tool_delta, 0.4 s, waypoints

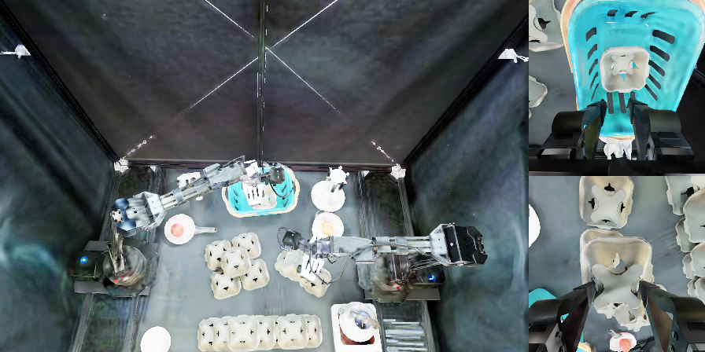R 147 1077 221, -28 96 1, -41 -11 -91, 51. L 3 1067 468, 27 95 13, -15 -9 98, 23. Camera 1254, 2 90 44, 100 -2 0

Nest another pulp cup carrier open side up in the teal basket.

R451521465480437478470 L522423434492439500499
